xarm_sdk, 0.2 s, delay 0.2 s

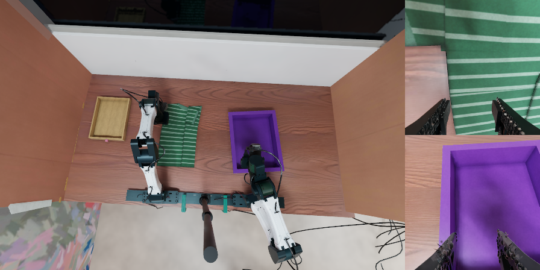R 252 -211 198, 75 2 -66, 3 -100 0, 37. L 429 270 80, -3 -12 -99, -6 -99 13, 38. Camera 73 19 1164, 26 1 -97, 4 -100 0
right.set_servo_cartesian([251.7, -210.7, 198.0, 179.8, -48.9, 1.7])
right.set_gripper_position(328)
left.set_servo_cartesian([428.7, 270.3, 80.1, 172.7, 1.3, -3.7])
left.set_gripper_position(334)

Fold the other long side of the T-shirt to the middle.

right.set_servo_cartesian([251.6, -210.8, 198.1, 179.7, -48.9, 1.7])
right.set_gripper_position(333)
left.set_servo_cartesian([424.0, 278.6, 75.9, 179.3, 1.4, -2.7])
left.set_gripper_position(333)
